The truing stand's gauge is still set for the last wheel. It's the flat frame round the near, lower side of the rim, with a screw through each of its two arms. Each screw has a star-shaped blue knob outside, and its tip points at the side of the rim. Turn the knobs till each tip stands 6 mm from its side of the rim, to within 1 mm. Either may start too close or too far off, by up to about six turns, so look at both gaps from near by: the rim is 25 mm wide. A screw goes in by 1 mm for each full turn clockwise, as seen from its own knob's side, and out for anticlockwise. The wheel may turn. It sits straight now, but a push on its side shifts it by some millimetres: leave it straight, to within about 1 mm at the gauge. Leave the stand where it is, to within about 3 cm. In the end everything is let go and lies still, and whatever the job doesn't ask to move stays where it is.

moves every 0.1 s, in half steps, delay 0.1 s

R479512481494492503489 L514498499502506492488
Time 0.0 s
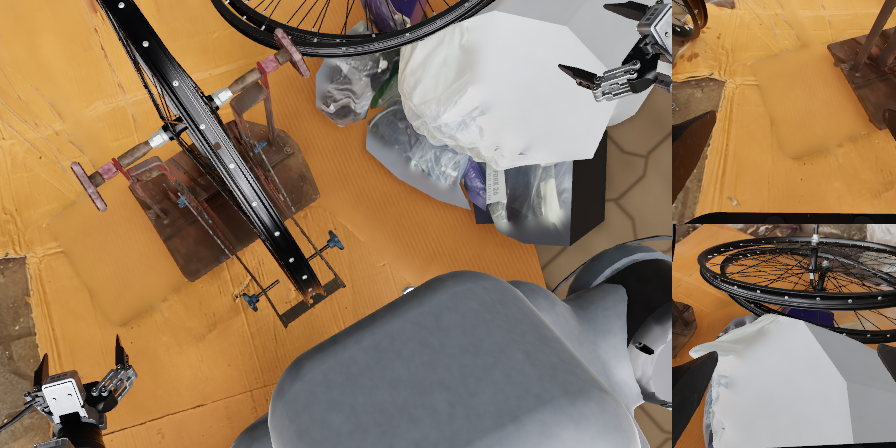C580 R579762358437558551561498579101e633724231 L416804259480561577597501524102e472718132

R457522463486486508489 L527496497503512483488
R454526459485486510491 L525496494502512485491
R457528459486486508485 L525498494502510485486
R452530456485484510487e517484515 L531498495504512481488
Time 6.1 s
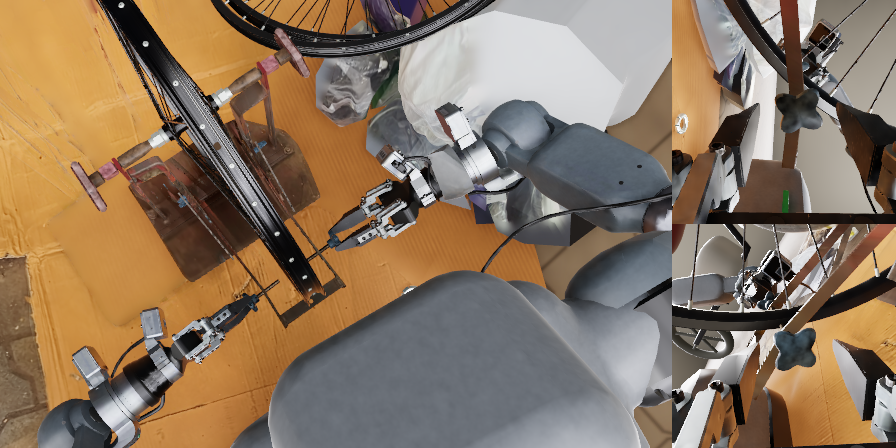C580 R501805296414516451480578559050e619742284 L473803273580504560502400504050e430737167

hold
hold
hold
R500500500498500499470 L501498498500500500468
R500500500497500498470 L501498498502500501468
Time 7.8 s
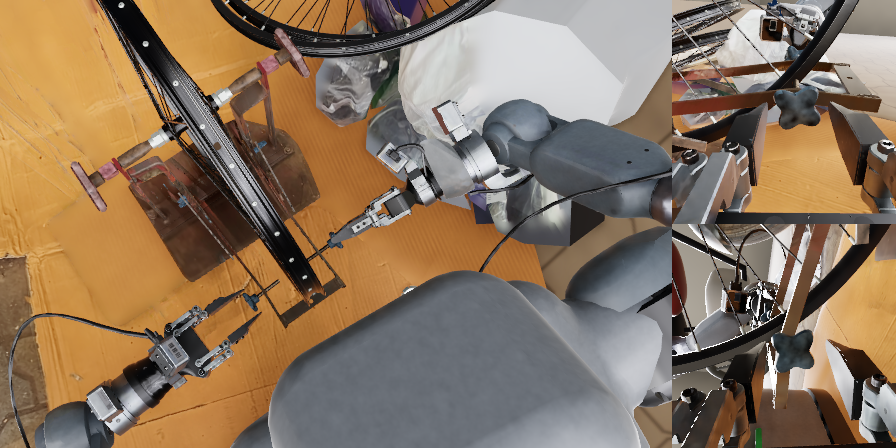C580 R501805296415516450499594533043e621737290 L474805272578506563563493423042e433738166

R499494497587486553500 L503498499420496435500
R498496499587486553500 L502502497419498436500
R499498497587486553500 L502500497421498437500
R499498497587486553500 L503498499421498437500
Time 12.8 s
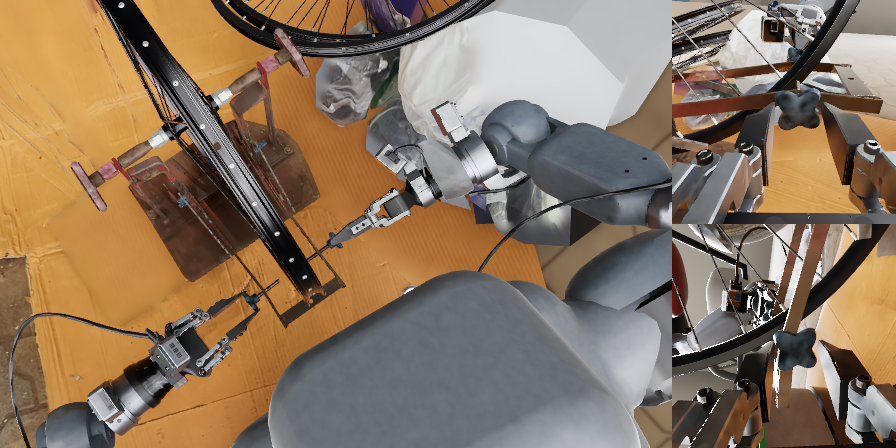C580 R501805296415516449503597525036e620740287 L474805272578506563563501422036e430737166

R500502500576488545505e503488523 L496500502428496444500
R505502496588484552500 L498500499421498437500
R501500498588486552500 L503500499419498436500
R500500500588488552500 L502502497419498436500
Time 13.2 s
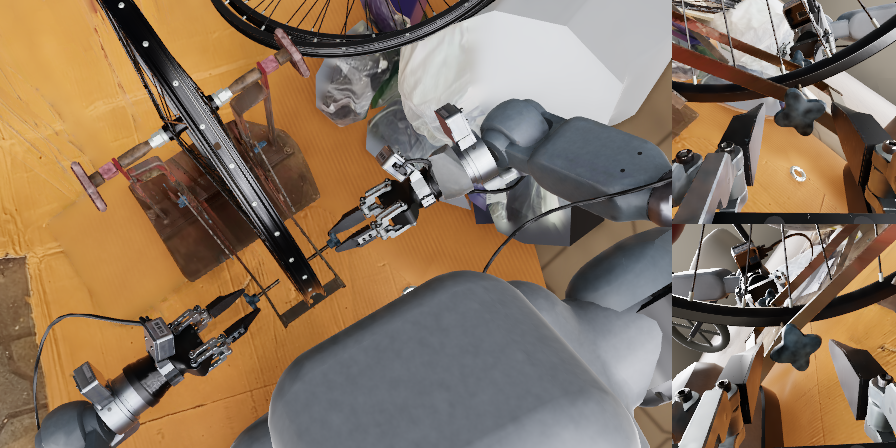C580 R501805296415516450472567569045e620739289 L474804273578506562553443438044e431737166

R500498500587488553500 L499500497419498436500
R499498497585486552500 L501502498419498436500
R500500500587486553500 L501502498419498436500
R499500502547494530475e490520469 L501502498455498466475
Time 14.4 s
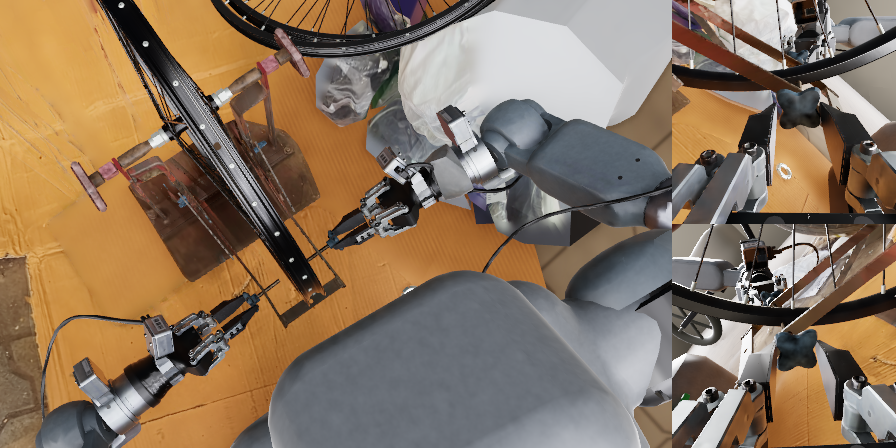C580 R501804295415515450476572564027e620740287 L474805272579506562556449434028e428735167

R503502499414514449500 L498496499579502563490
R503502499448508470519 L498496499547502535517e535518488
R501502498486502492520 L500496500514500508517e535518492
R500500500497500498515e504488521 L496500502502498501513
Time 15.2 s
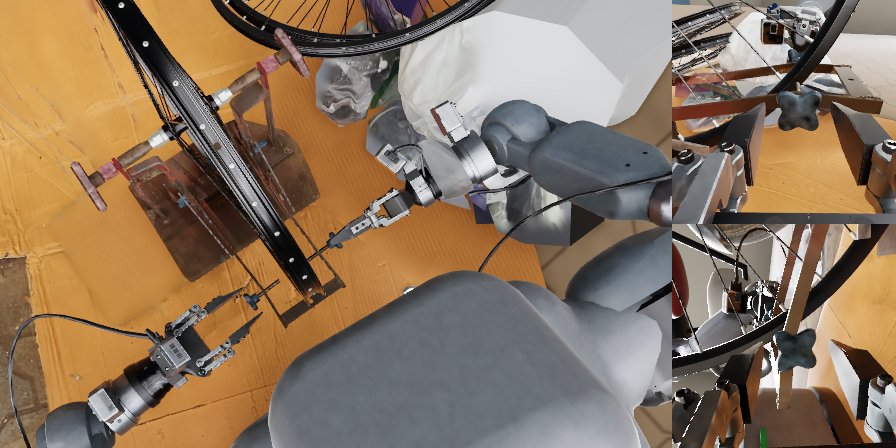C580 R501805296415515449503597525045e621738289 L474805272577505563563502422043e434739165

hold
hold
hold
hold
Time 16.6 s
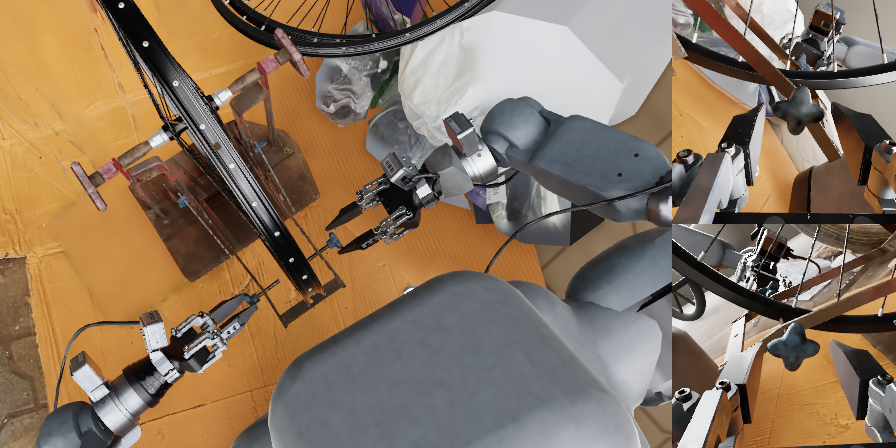C580 R501805295414515451458534584045e620739289 L474803273579505562536415461043e429736166

R500498500587488553500 L504502498421498437500
R498498499548492528475 L504502498456500465475
R498500499507500504475e492516470 L502502497491502495475e475488511
R499500497460506477482e496510479 L500502500536502530482e478488510
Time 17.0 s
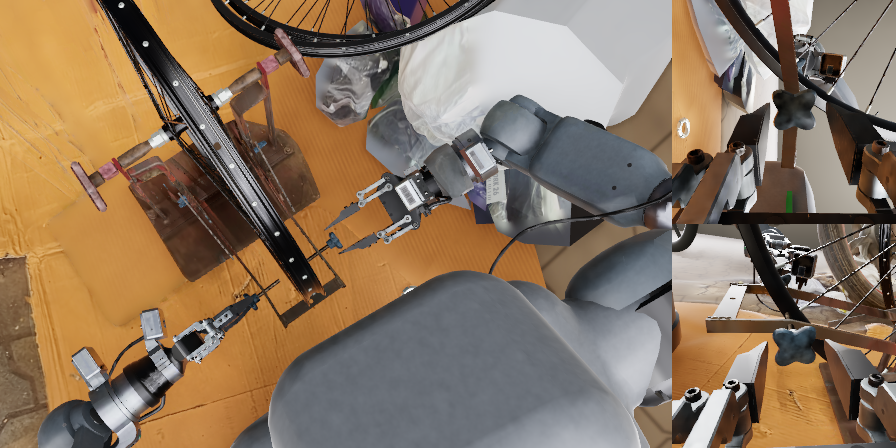C580 R502805295414514452450482585033e620740286 L474803273579504561505400501032e427735167

R498498499423514457493 L501498498572504556491
R499500497412514448493 L500496500581504564491
R498500499412512448493 L500496500579504563491
R498500499414512449490 L500496500580504561490
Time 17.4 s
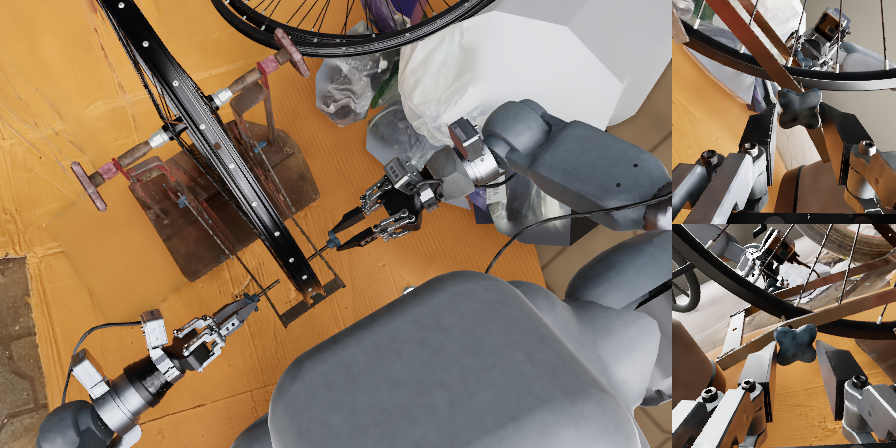C580 R502805295414515452461542582027e620741285 L474804273579506561541421455028e426734168

R498500499412512448490 L500496500580504561490
R498500499412514448504 L500498500580502561490
R497500501415514448500 L500496500580502561490
R498502499451508469519 L500496500548502537517
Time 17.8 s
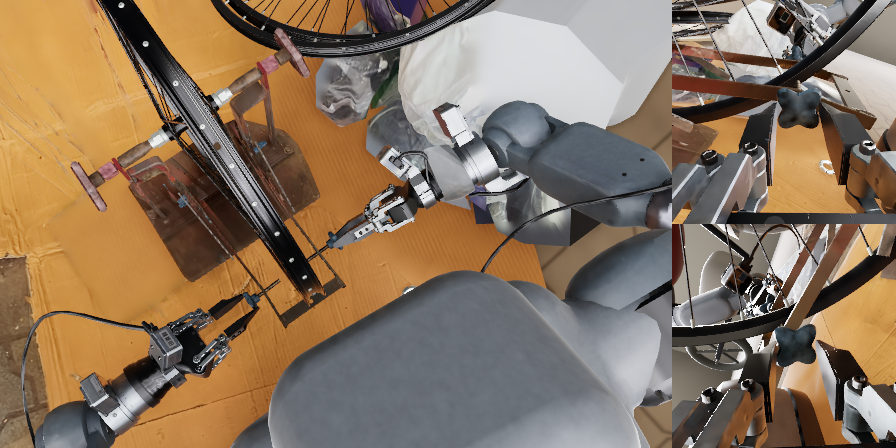C580 R502805295415515450495593537027e620740287 L474805272578506562563485423028e429736167

R498502499486502492519e503488523 L500498500515500511517e534518490
R498498499535494523515e503486527 L500498500467498474514e523510493
R502504497577486543505 L499498502430494445500
R499498497588486552500 L499500497419498436500
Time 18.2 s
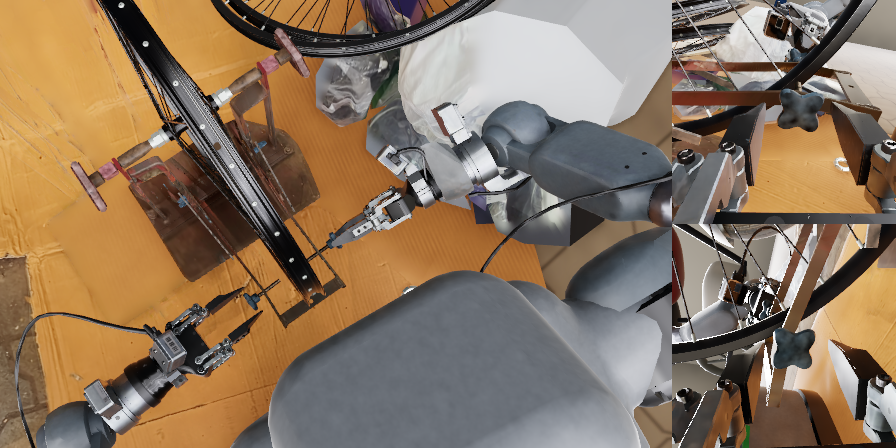C580 R501805296415516450492590542045e621738289 L474805273577506563563479425043e433738165

R499498497588486552500 L505500499420500435500
R499498497588486552500 L504500498421498437500
R499496497587486553500 L502502497421498437500
R498496499587486553500 L504502498419498436500
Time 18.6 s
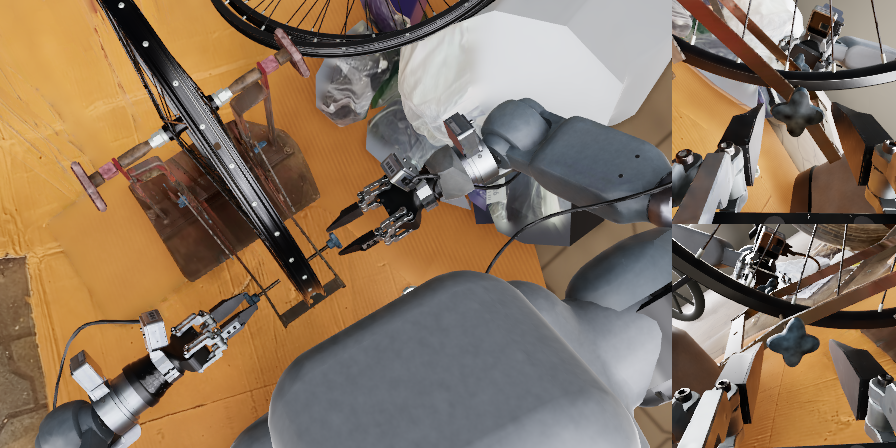C580 R502805295414516451459535584045e620739288 L474803273579505561537416460044e429736166

R498498499587486553500 L503502499418498438500
R498498499546494529475e491520467 L502502497455500466475
R497498501506500506474e492516470 L504500498493502496475e472486512
R500502500460508477482 L503502499537502528482e475486511
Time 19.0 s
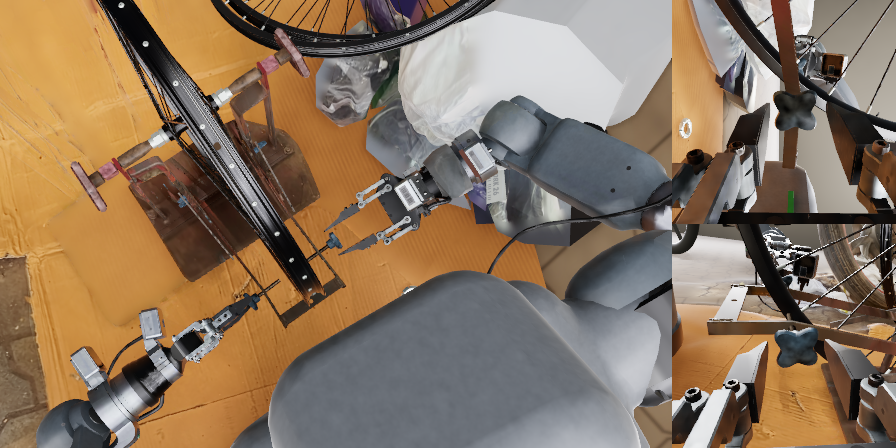C580 R501804295414514452450483585033e619741285 L473803273580505560506400500032e428735167

R502502501425512454493 L504498498570504555491
R503502499413512447493 L501498498579504563491
R503502499414512449493 L501498498579504563492
R503502499414512449490 L501498498579504563490
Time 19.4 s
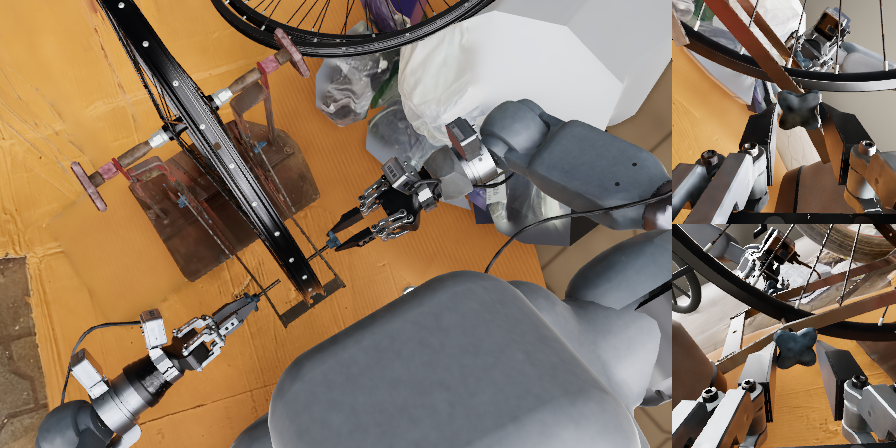C580 R501805295414515451465551578027e620741286 L474804273579506561546427449028e426734168

R503502499412512448504 L500498500580504561490
R503502499413512447500 L500498500580504561490
R503502499415512448490 L500500500579502563490
R503500499451506469519 L500498500546500536518e538520487
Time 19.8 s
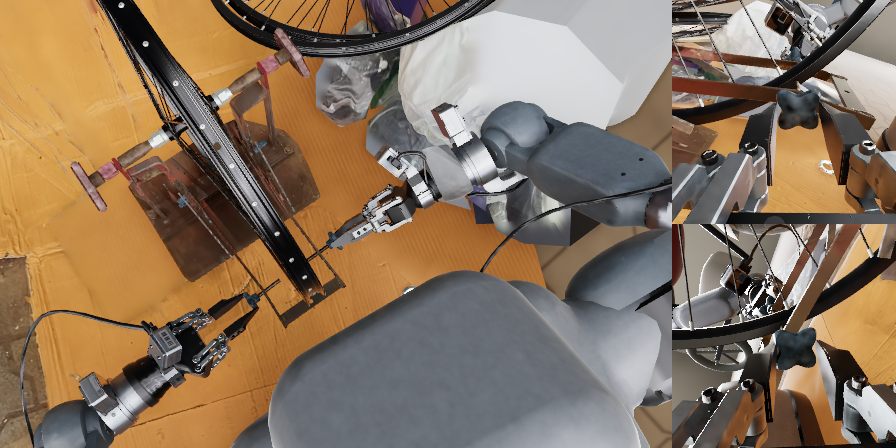C580 R501805295415515450495593537027e620740287 L474805272578506562562486423027e429736167

R503500499486502492520 L500498500513500510518e537520489
R500500500497502498515e505488519 L499498502502498501514
R499500497498500499505e505488519
R503502495
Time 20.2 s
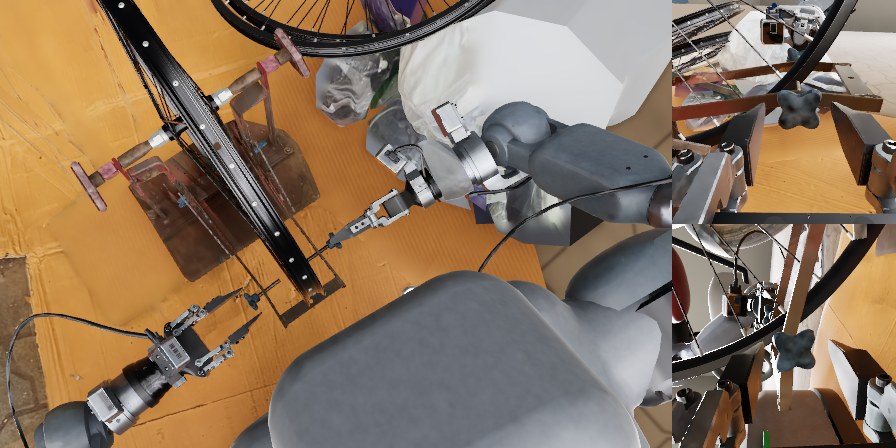C580 R501805296415516450505597523045e621739288 L474805272578506563563502422044e434739165

R498498496
hold
hold
hold
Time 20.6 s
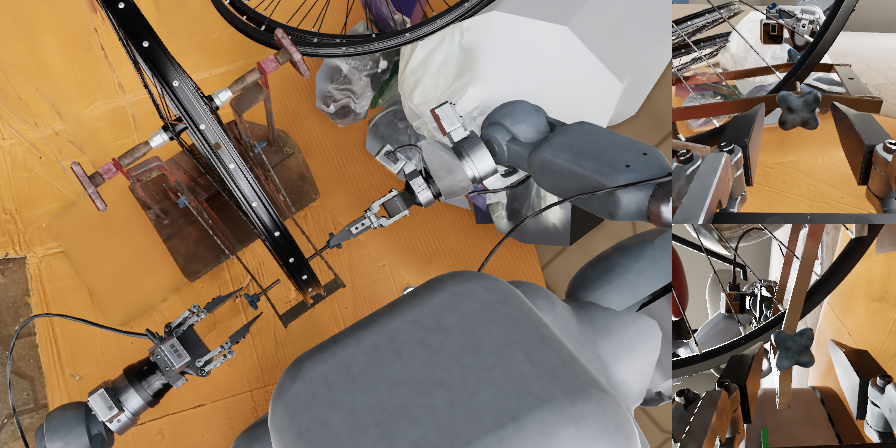C580 R501805296415516449504597523045e621739289 L474805272578506563563502422044e434738165

hold
hold
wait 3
R500500500538494522500 L500500500466498471500
R500500500577488547500 L500500500431498443500
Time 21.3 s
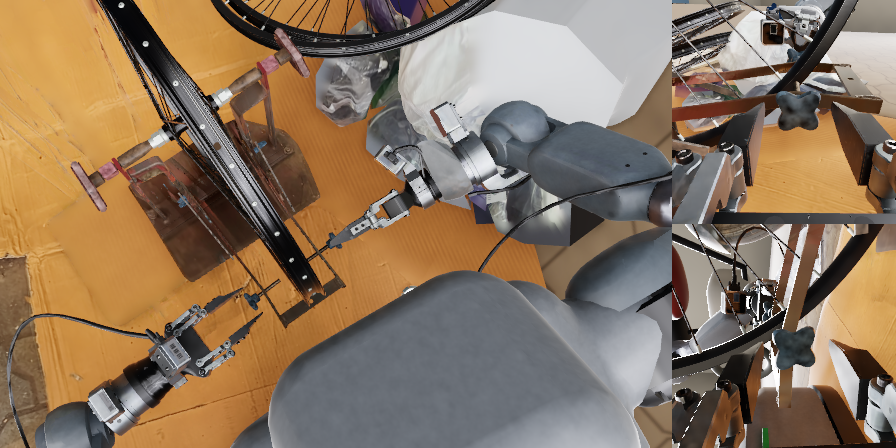C580 R501805295415516449501596529045e621738289 L474804273577506563564495423044e434738165

R503498499587486553500 L503504495419500436500
R502502501588488552500 L499502497419498436500
R500500500588488552500 L502500497419498436500
R499500497587486553500 L502500497420498435500
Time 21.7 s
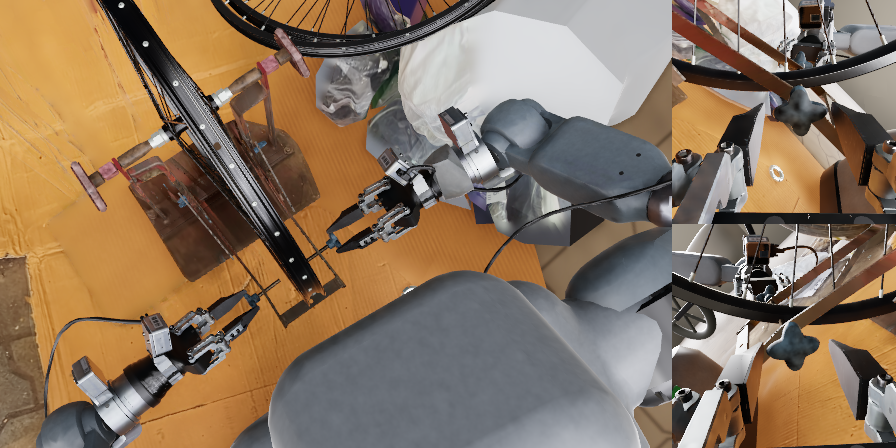C580 R501805295414516451465553578045e620739289 L474804273578506562546428448044e430737166

R498498499587486553500 L501500498420498435500
R501502503585488552500 L501502498419498436500
R502502501547494527475 L499502497456500467474
R500502500507500504475e495514474 L499500497494502494474e475486511
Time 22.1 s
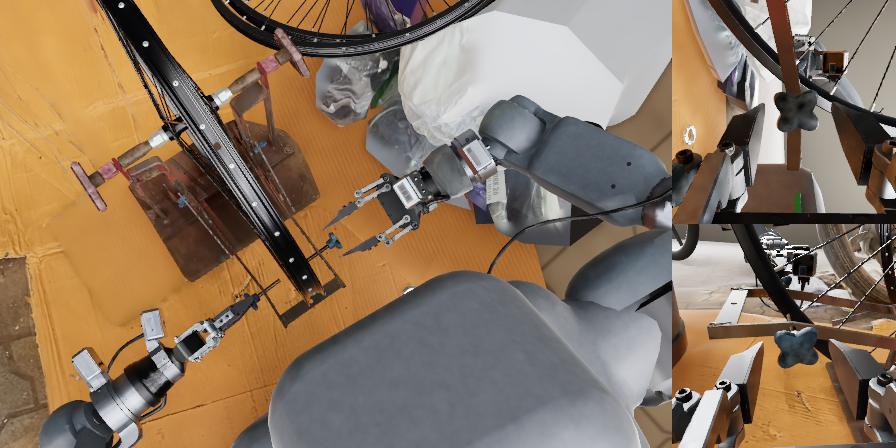C580 R501804295414514451450485585042e619741287 L474803273579504561507400498040e428735167

R501502498460506477482e497508485 L498500499537502528482e478488510
R500500500424514455493 L498496499570504555491
R500502500412514448493 L497496501579504563491
R500502500414512449493 L497496501579502563491
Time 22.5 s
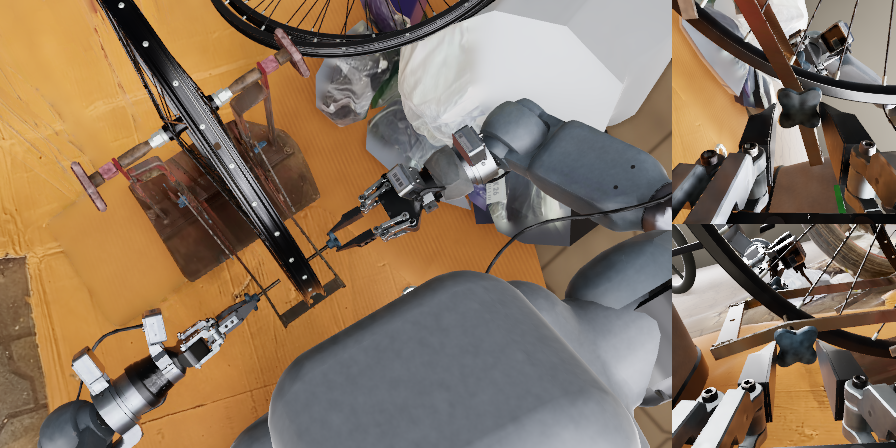C580 R501805295414514452456525586027e619741285 L474804273579506561531411467028e426734168

R500502500412512448490 L497496501580502561490
R500502500413512447490 L497496501580504561490
R500502500415512448504 L498496499579504563490
R500502500415514448500 L498496499581504564490
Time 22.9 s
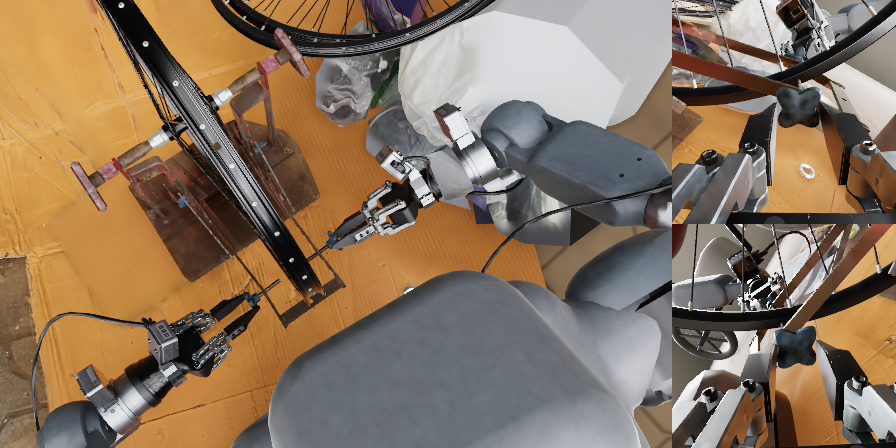C580 R501805295415515450485585551027e620740287 L474805272578506562560467427028e429736167

R500502500448508470519 L498494499548502537517
R500502500484502491519 L498496499515500511517e533516491
R500502500536496521515e504486525 L500498500467498474514e519510495
R500502500576490545505e505486524 L498498503429496442500
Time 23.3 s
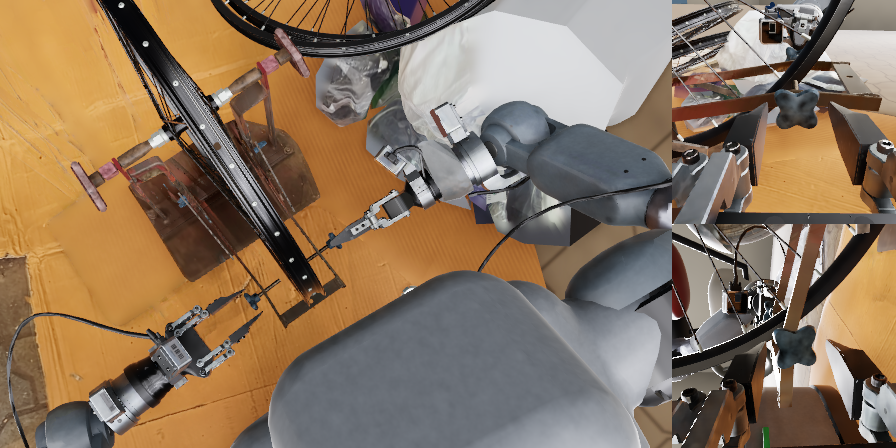C580 R501805296415515450500596529043e620740287 L474805273577506563563496423041e433738165

R505502496589484550500 L500500496420498435500
R501500498588484552500 L500502496419498436500
R499498502587486553500 L501502494419500436500
R499500502587488553500 L501498498420498435500
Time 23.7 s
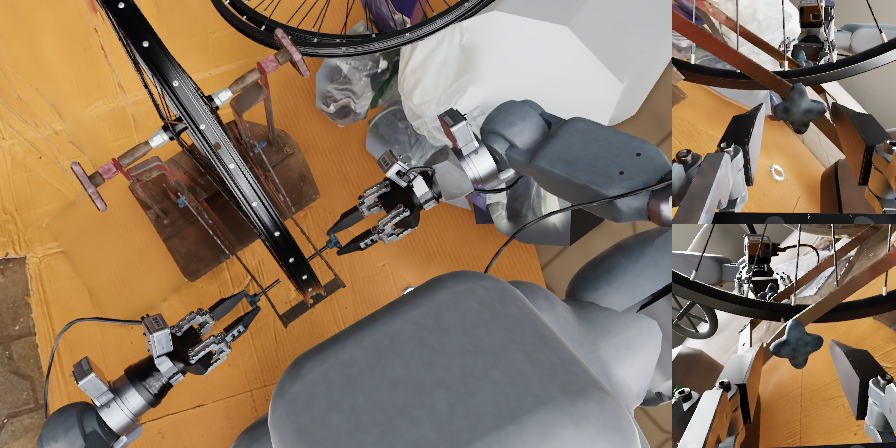C580 R501805295414515451465553577045e620739289 L474804273578506562547429448044e431737166

R500502500587488553500 L501500498420498435500
R501502498586488551500 L502502497419498436500
R501500503547494527475 L498502499456500467474
R500498500508500507475e492516474 L499500497493500496474e472484512
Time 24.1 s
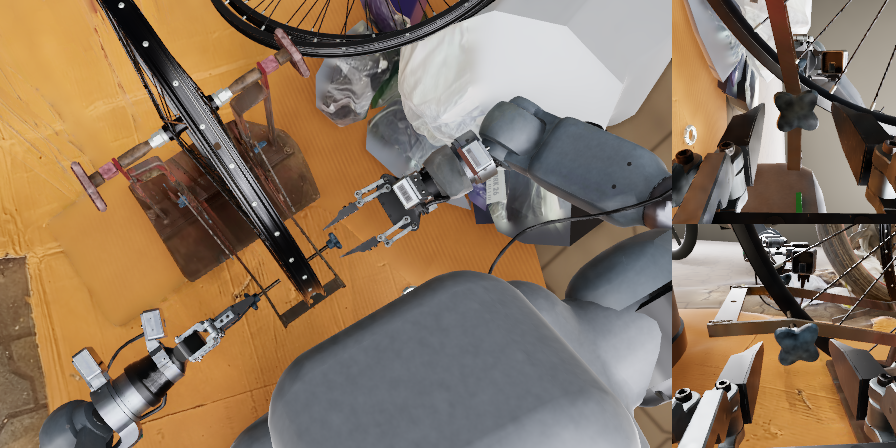C580 R501805295414514452450486585042e619740287 L474803273579504561507400498040e428736167

R500500500460506477482e494512483 L498498499537502528482e476486509
R499502502422512454493 L498496499570504555492
R500504500412514448493 L497496501580504561492
R500504500415512448493 L498496499580504561492
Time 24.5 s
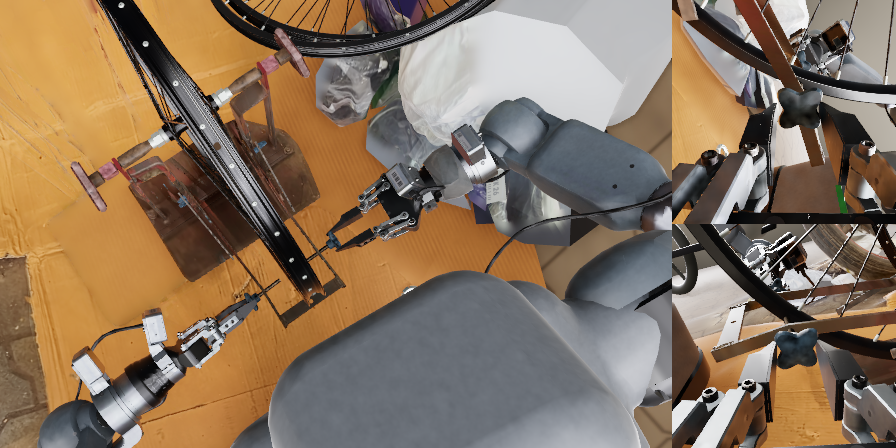C580 R501804295414514451456526586027e619741285 L474804273579506561532411467027e426734168

R501504498413512447504 L498496499579504563490
R501504498415512448500 L498496499578504560490
R501504498415514448500 L498496499580504561490
R503504499415512448500 L498496499579504563490
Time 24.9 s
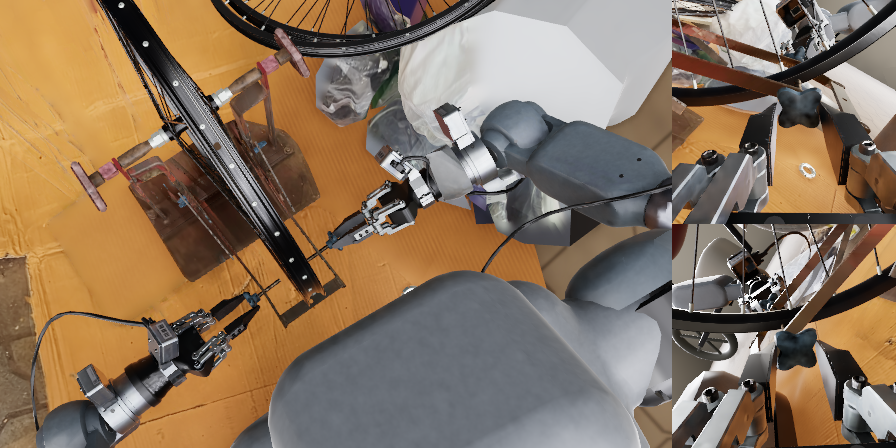C580 R501805295415515450485585551027e620740287 L474805273578506562560468427027e429736167

R501502498448506470520 L498496499546502536518
R501502498484502491519 L498496499514500508518e533516491
R500502500497502498515e506486522 L498498499503500502514e530516492
R501502498498500499505e506486522
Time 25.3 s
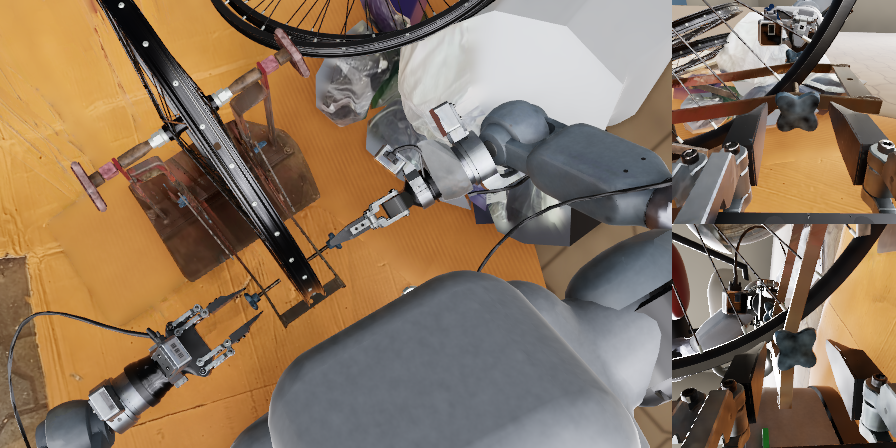C580 R501805296415515450504597523043e620740287 L474805273578506563562503422042e433738166

R505504496
hold
hold
hold
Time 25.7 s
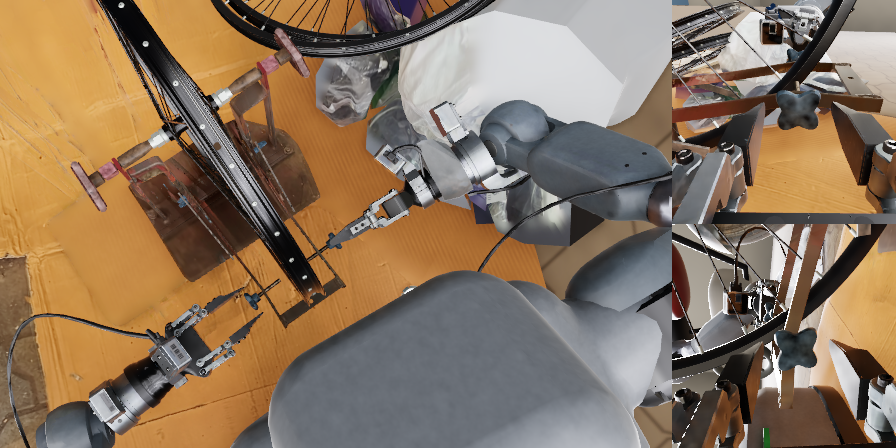C580 R501805295415515449504597523045e620739289 L474805272578506563563504422044e434739165

hold
hold
hold
hold
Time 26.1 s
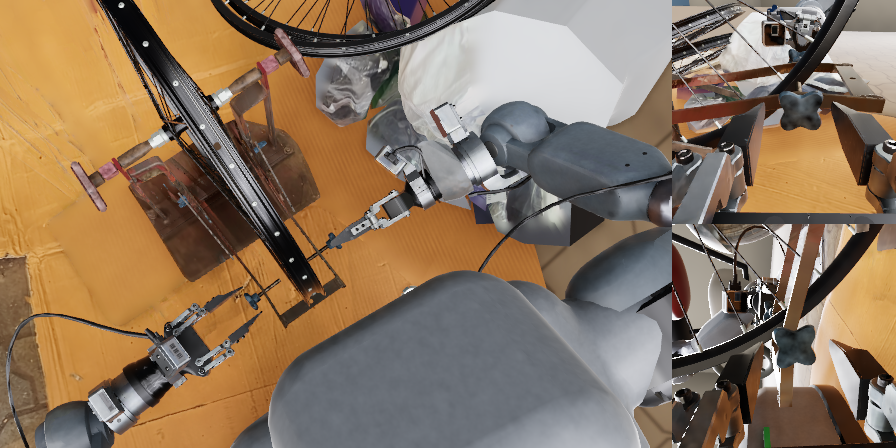C580 R501805295415515449504597522045e621738289 L474805273577506563563504422044e434739165

hold
R499500502538494522500 L503500499463498472500
R499500502578490546500 L503500499429498442500
R500498500590486553500 L502500497420498435500
R502498497588486552500 L498502499419498436500
R499496497587486553500 L500502496419498436500
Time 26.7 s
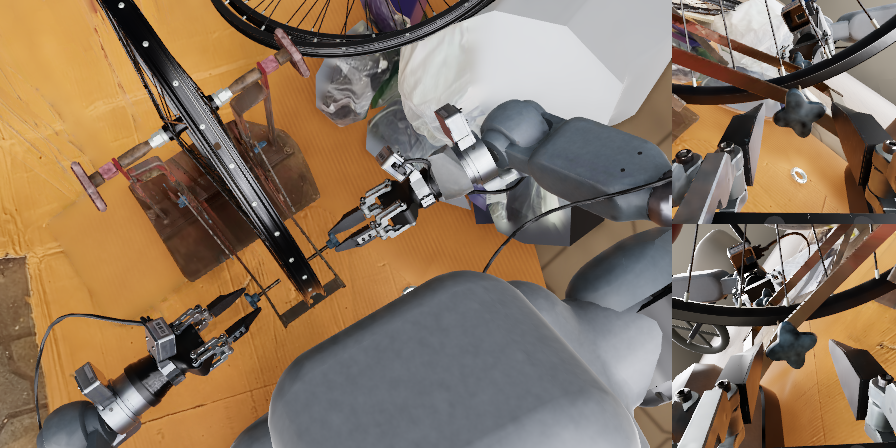C580 R501805296415516451474568568045e620738290 L474804273578505562554443437044e431737166

R498496496585486552500 L501502498421498437500
R498498499587486553500 L501504498419498436500
R500498500587486553500 L500502500419498436500
R498498499546494529474e490520469 L499504497455500466475
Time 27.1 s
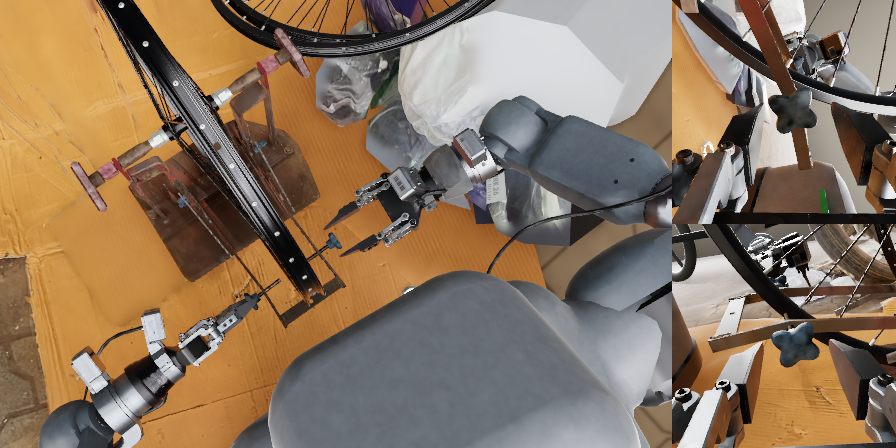C580 R501805295414515451450498587045e620740288 L474803273579504561514402488044e429736167

R498498499508500507474e494516471 L499504497493500496474e473484510
R500502500460508477482 L497502501536502530482e476486509
R502502501423512453493 L498498499569504557491
R503502499413512447493 L497496501579504563491
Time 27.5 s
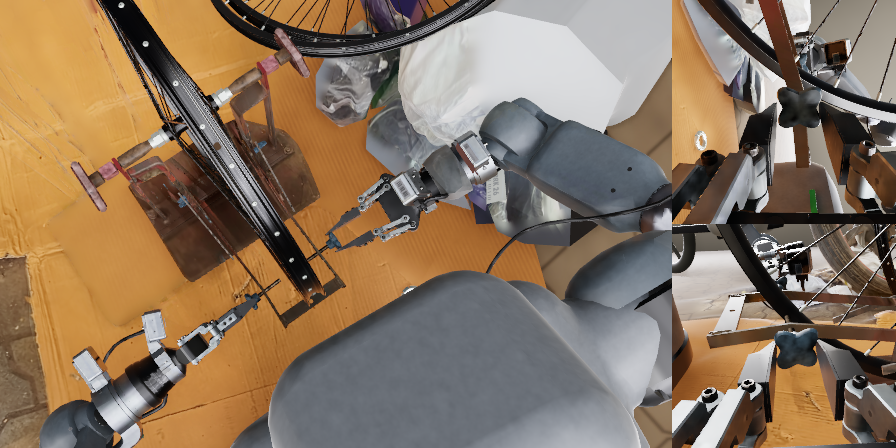C580 R501804295413514452452507588028e619742285 L474804273579505560521404481028e426734168

R501502498414512449493 L497496501580504561491
R501502498414512449490 L497496501582504562490
R503502499415512448490 L497496501580502561490
R503502499413512447504 L497496501580502561490
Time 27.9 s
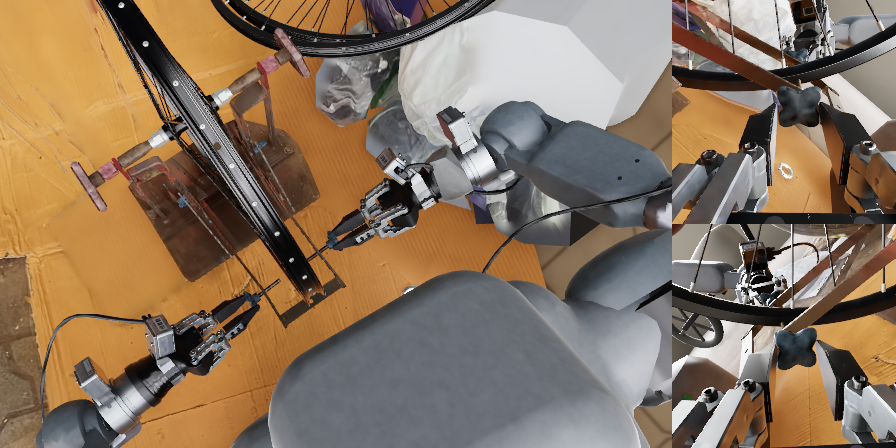C580 R501805295414515451476574563027e620740287 L475805272579506561556450434028e428736167

R503502499415512448500 L497494501579504563490
R503502499450506471519 L498494499546502536517
R501502498484502491519 L498494499516500509517e533516491
R500500500534496520515e505486524 L500498500467498474514e519510495
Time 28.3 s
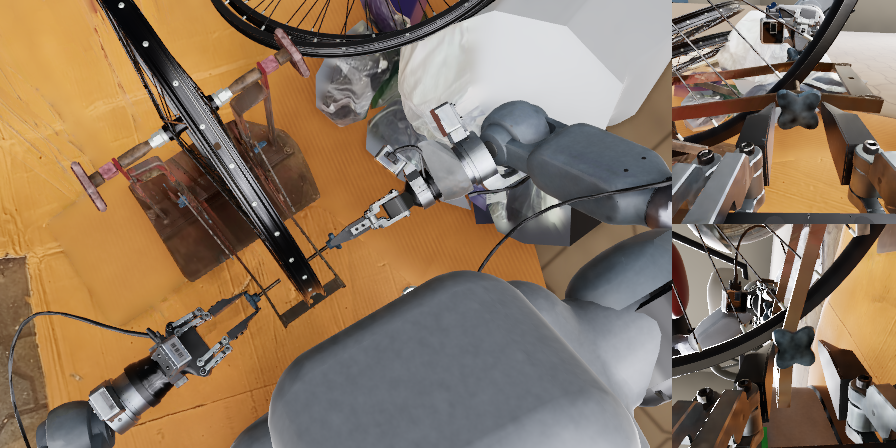C580 R501806296415516449504597523041e620739288 L475805272578506562562504421040e431737166

R498498499576488545505e504488521 L495500504428494444500
R501498494588484552500 L497500498421498437500
R498496496587486553500 L501502498421498437500
R499498497587486553500 L501502498419498436500
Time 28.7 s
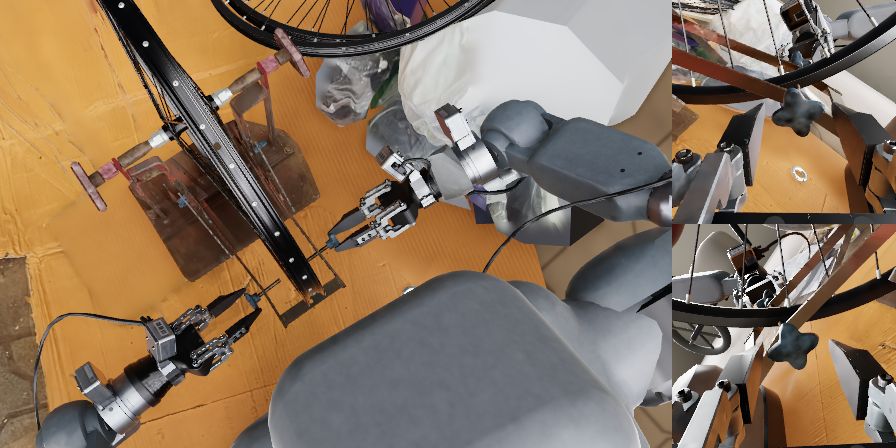C580 R501805295414516451469561573045e620739289 L474804273578506562550436442044e431737166

R501498498587486553500 L502502497419498436500
R498498499587486553500 L498502499419498436500
R500500500588488552500 L498502499419498436500
R497498501548494528475 L498504499455498466474
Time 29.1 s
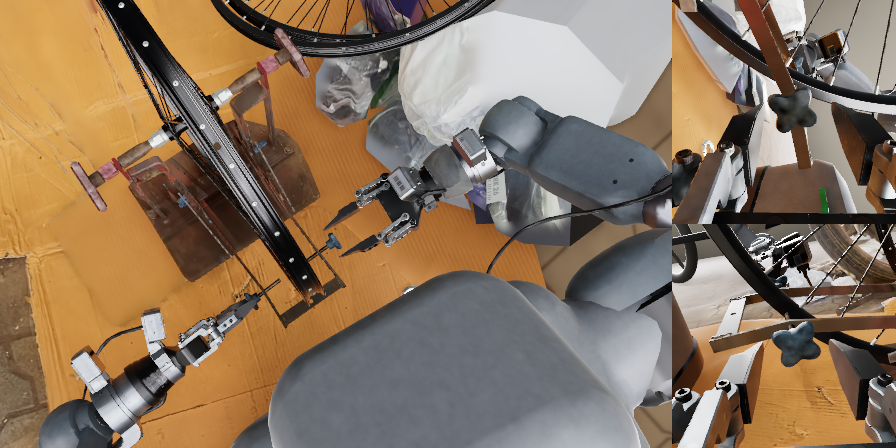C580 R502805295414515452450489586045e619740287 L474802273580503560508400495044e428736167

R498494499508500507475e494514475 L499506497491500495474e473484510
R497496498459506478482e495510485 L498502499536502530482e474486508
R498498499424512455493 L498498499569504557492
R499500497414514449493 L498498499579504563492
